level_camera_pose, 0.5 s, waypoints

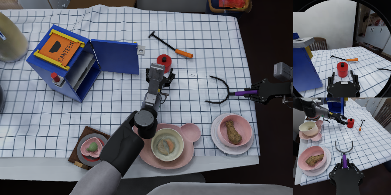R 363 789 333, -73 65 19, 27 2 96, 16. L 56 806 434, 24 34 91, 97 0 -25, 68. Camera 856, 0 93 37, 100 0 0
R591697333427565519527502596016 L514701358524534591597500475068

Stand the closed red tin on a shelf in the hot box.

R589699336428566518525500597000 L514701359523534591597500475070
